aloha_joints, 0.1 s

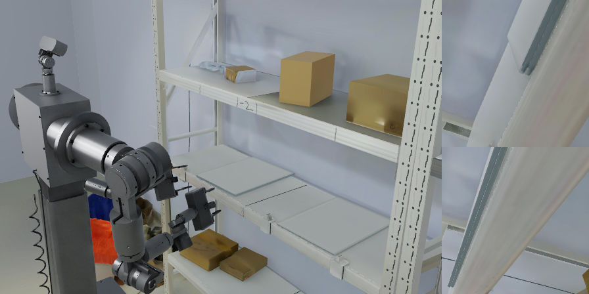R joints 99 -91 -92 -75 49 3 11, 619 -136 -6, 92 39 -10, 6 -38 -93, 96. L joints 72 96 -45 -59 89 56 -32, 627 110 21, 100 -9 0, -4 -40 -92, 96. Torso joints 68. Base. Camera -502 -1736 961, 55 76 -34, 81 -59 0
[1.252, 1.667, -0.779, -1.038, 1.553, 0.971, -0.561, 1.00, 1.722, -1.594, -1.612, -1.304, 0.859, 0.054, 0.193, 1.00, 0.068, 0.000, 0.000, 0.000]

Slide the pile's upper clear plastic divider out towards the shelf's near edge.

[1.239, 1.675, -0.773, -1.010, 1.559, 0.977, -0.531, 1.00, 1.747, -1.579, -1.656, -1.265, 0.890, 0.019, 0.230, 1.00, 0.068, 0.000, 0.000, 0.000]
